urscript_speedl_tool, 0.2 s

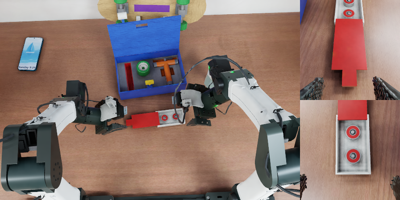R 119 811 279, -54 84 -6, -10 1 100, 90. L -107 836 257, 79 61 8, 12 -3 -99, 54. Camera 891, -1 93 37, 100 1 0

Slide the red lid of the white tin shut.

speedl(in_tool([-0.015, 0.001, 0.023, -0.02, 0.01, -0.01]), a=5) # right
rq_move(1) # right
speedl(in_tool([0.000, 0.000, 0.000, 0.02, 0.02, 0.01]), a=5) # left
rq_move(103) # left
